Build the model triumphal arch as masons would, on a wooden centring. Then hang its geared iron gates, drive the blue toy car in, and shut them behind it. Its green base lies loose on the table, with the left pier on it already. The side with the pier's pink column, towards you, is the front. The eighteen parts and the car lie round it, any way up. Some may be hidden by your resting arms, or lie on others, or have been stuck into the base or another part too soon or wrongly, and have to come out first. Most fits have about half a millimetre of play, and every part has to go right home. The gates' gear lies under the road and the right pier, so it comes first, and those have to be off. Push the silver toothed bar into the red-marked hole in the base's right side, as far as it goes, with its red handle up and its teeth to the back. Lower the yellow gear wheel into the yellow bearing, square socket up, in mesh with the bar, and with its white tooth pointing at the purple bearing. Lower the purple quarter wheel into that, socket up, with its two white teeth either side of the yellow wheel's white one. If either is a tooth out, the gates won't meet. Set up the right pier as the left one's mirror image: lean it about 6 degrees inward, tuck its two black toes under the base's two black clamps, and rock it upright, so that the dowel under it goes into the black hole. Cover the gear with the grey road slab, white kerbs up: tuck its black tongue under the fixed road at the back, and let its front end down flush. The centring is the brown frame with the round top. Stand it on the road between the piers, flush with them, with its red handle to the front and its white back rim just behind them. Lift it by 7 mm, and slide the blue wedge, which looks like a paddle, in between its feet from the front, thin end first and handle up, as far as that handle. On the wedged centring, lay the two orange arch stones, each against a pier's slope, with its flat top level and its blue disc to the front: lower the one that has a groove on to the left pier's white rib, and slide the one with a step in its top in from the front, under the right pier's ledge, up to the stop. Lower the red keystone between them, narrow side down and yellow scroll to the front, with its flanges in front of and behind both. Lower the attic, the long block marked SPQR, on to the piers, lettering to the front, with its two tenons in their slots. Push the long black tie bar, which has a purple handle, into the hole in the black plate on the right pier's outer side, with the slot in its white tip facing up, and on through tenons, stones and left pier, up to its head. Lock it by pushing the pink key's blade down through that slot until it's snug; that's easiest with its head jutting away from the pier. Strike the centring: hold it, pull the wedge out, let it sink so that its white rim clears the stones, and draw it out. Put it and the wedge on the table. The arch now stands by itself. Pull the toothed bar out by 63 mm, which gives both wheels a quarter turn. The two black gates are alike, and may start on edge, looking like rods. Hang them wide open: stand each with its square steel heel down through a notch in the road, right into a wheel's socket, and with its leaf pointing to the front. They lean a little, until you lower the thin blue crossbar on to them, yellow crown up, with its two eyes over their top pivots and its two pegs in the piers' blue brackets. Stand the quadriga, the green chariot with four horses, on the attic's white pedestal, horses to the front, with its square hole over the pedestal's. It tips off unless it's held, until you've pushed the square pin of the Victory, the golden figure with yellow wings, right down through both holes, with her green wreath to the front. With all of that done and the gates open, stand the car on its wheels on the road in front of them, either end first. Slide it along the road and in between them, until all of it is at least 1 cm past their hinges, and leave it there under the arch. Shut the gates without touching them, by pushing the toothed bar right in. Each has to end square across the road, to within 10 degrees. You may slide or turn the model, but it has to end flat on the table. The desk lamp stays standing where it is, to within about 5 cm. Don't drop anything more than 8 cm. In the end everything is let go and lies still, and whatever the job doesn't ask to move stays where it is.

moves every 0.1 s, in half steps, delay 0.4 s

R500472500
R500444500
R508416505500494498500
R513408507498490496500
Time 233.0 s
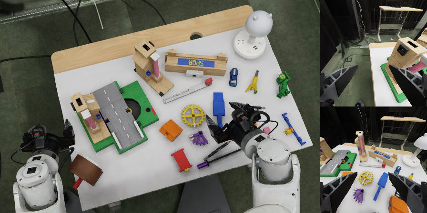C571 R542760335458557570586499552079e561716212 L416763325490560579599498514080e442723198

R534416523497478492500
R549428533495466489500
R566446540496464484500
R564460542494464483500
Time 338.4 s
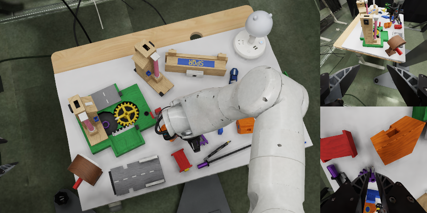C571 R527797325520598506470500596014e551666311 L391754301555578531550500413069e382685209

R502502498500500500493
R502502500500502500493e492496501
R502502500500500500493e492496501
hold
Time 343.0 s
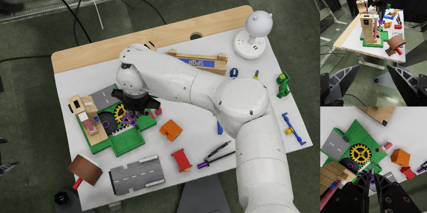C571 R476774334493598482593500463007e540679307 L391754301555578531550500413069e382685209

R466518501500538502493
R464518501500538502493e480544474
R466520501498538500493e477550470
R467530487494538501493
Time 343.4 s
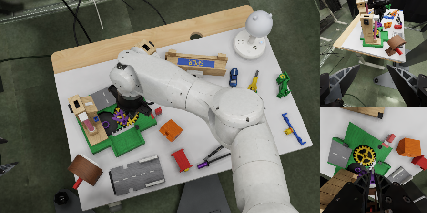C571 R470776334489598484581499441007e538686305 L391754301555578531550500413069e382685209

R467528489498536500493
R466524499500538500493
R464522499498538502493e467534469
R472528497498528502493e467534467
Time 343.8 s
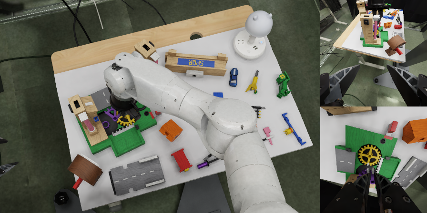C571 R464779336485598489561500421007e535692301 L391754301555578531550500413069e382685209

R478536482496516502493
R485532489498512500493
R490516497500508500493
R494514495
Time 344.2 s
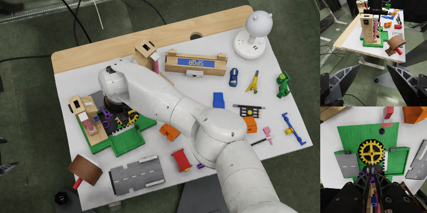C571 R458783338482598494538501408007e529696297 L391754301555578531550500413069e382685209

R496516498
R498516498
R496512498
R496512498e485506489
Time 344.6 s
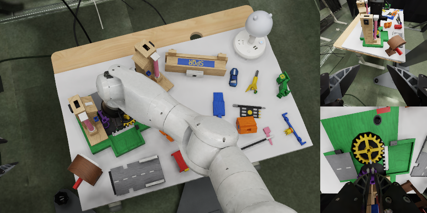C571 R455788336482598494531500405007e525699294 L391754301555578531550500413069e382685209

R496514498e485506489
R497514492
R498508496
hold
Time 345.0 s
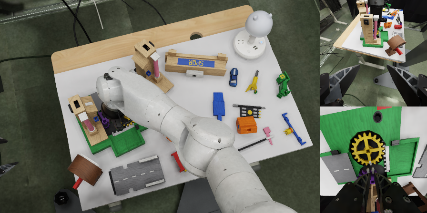C571 R455791337482598495531501405007e523699293 L391754301555578531550500413069e382685209

hold
hold
hold
hold
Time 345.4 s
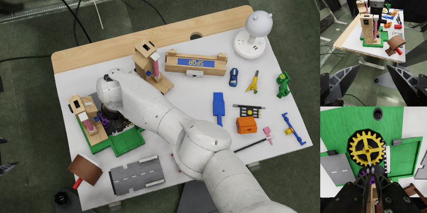C571 R455793336482598494531500405007e521700292 L391754301555578531550500413069e382685209

R498506498
R498512498
R498514498
R500514500
R498506500
R498504502
R500508502
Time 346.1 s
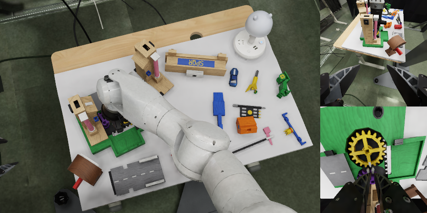C571 R455794336482598494531500405007e520700291 L391754301555578531550500413069e382685209

R500510500
R498510500
R498504500
hold
